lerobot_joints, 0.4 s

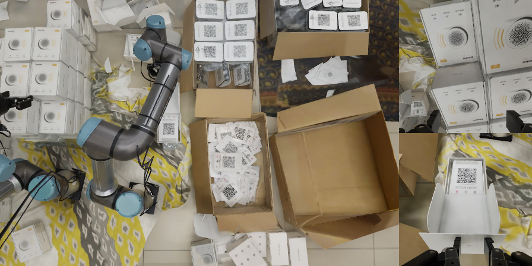R joints 79 -54 62 -69 -101 -19, 604 -234 191, -51 -9 -86, -19 98 0, 35. L joints 72 -126 111 -103 -81 -15, 375 263 441, 49 1 -87, 1 100 2, 88. Camera 250 -476 1529, 10 2 -100, 18 -98 0
{"right_j1.pos": 79.3, "right_j2.pos": -53.8, "right_j3.pos": 62.0, "right_j4.pos": -69.1, "right_j5.pos": -101.1, "right_j6.pos": -19.0, "right_grip.pos": 40, "left_j1.pos": 72.4, "left_j2.pos": -126.3, "left_j3.pos": 111.1, "left_j4.pos": -102.6, "left_j5.pos": -81.2, "left_j6.pos": -14.8, "left_grip.pos": 100}

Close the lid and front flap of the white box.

{"right_j1.pos": 77.9, "right_j2.pos": -61.0, "right_j3.pos": 69.3, "right_j4.pos": -73.0, "right_j5.pos": -100.4, "right_j6.pos": -20.9, "right_grip.pos": 40, "left_j1.pos": 72.4, "left_j2.pos": -126.3, "left_j3.pos": 111.1, "left_j4.pos": -102.6, "left_j5.pos": -81.2, "left_j6.pos": -14.8, "left_grip.pos": 100}
